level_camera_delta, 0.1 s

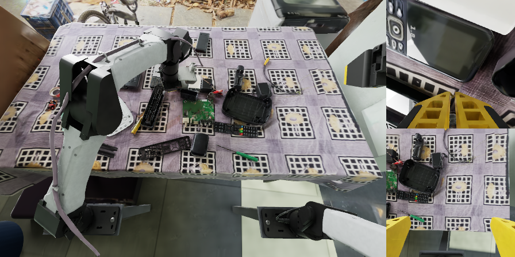R 356 233 216, 1 89 46, 100 0 -2, 94. L -90 521 431, -11 97 23, 25 25 -94, 4. Camera 542, 0 91 42, 100 0 0

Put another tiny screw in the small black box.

R500500500500500500501 L509479500501500498496
